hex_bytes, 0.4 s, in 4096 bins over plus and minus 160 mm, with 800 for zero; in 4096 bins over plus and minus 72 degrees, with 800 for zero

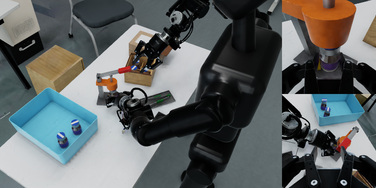R -5 813 884, -63 72 -29, -59 -20 78, 55. L -130 1030 905, -43 50 75, 87 0 50, 46. Camera 1068, 1 75 66, 100 -1 0

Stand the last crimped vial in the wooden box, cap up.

64553E7659276FA57C5D7800800800800800800FFF
